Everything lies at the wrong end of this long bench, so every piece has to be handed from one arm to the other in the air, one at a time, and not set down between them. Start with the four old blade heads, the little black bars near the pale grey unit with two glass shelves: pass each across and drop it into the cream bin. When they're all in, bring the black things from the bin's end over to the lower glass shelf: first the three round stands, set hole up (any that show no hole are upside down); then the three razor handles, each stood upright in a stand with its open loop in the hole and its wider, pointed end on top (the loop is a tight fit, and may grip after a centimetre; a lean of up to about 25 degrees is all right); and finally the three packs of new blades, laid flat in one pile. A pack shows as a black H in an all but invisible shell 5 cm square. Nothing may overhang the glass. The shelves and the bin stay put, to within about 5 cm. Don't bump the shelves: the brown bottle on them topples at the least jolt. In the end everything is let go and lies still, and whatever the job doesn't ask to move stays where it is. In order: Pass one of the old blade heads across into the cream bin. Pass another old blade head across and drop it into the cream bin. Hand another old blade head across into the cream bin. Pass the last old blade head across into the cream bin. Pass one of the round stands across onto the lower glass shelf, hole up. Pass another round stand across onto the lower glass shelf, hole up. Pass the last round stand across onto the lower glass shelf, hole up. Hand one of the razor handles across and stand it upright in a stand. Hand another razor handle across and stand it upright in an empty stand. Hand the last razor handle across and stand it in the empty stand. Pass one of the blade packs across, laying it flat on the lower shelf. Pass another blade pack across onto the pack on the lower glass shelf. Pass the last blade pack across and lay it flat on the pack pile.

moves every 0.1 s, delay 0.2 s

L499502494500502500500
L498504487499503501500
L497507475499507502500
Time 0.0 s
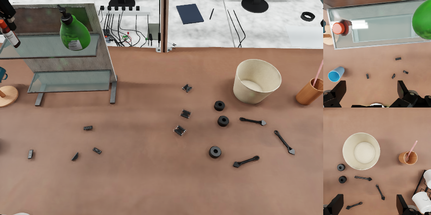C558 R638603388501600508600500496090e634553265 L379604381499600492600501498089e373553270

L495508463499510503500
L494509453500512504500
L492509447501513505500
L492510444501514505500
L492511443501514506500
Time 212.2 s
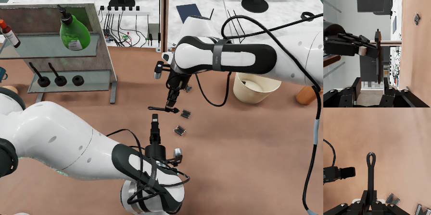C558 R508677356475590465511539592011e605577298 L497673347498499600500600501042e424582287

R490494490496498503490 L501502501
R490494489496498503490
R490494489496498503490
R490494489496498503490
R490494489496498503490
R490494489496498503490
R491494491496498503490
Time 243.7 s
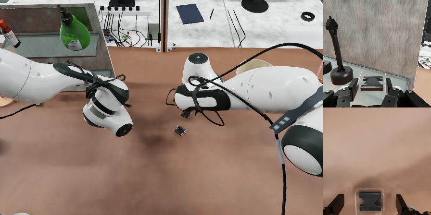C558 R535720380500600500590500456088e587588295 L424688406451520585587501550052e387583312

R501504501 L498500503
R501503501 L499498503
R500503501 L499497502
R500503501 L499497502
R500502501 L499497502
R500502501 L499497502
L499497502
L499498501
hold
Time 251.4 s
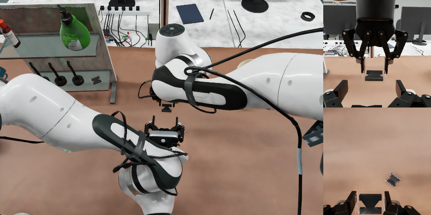C558 R508679363499600499600501493052e590575283 L507674349507520598600498493084e411584302

R503502499 L503503499
R503502499 L503503499
R503502499 L503503499
R503502499 L503503500
R503502499 L503503500
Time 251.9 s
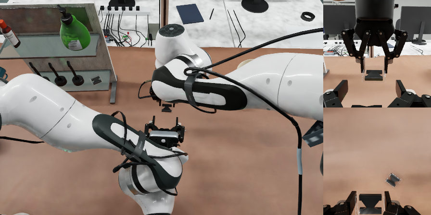C558 R508679363499600499600501492052e590575283 L507674349507520598600498493084e411584302

R502501500 L502502500
L502501500
L502501500
L502501500
L502501500
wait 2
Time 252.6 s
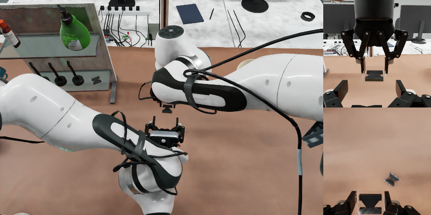C558 R509679363500600499600500491052e590575283 L507675349508521597600499492084e411584302

L501498499
L500498499
L500498500
L499498500
L499498500
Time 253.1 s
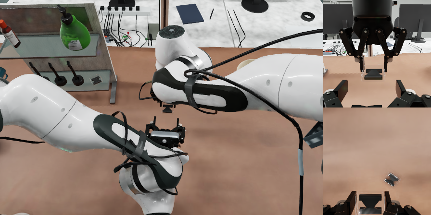C558 R509679363500600499600500491052e590575282 L508676349508521597600500492084e412584301

L499498500
L499498500
L500499507
L500500513
L500502517
L500503518
L500503515
L500503512
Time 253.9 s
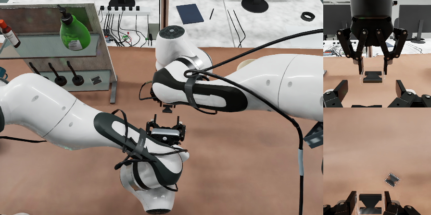C558 R509679363500600500600500491052e590575282 L508676352508521597600500491084e412585302

L500504511
L500505510
L500505511
L499506509
L499506507
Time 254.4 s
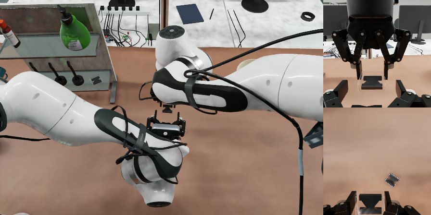C558 R509679363500600500600500491052e590575282 L508676356509520598600500491084e412585302

L499506504
L499506502
L499506502
L499506502
L499505502
L499504502
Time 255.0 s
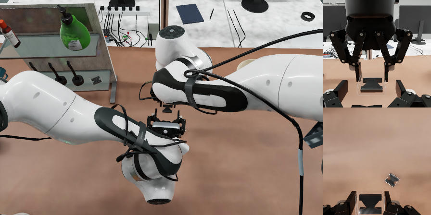C558 R509679363500600500600500491052e590575282 L509676358509520598600500491084e411585302

L499502501
hold
L500499498
L501499498
L501499497
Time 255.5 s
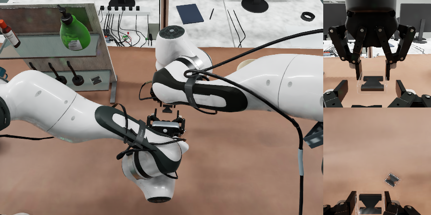C558 R509679363500600500600500491052e590575282 L508678359508521597600500492084e411586304

L500499498
hold
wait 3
L499499499500500500460
L499499500500500500460
L499499500500500501460
